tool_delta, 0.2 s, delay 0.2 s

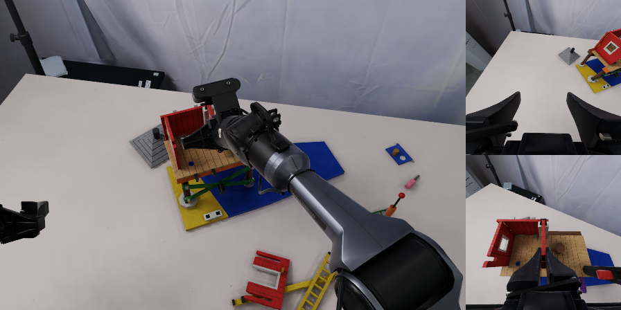R -30 535 476, -25 70 67, 94 0 35, 6. L -360 519 289, -1 70 71, 100 1 0, 87. Camera 734, 0 79 61, 100 0 0

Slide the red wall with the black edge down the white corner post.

R490500511499499499494 L500500500500500500501
